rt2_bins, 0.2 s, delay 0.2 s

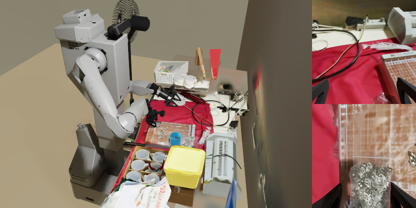R 334 72 64, 30 30 -91, 20 -95 -25, 62. L 449 240 163, 93 -2 -36, 0 -100 4, 89. Camera 917 -1435 1336, -30 77 -56, 93 36 0

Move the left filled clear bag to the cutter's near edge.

0 134 124 152 126 136 138 79 128 128 128 128 128 128 3
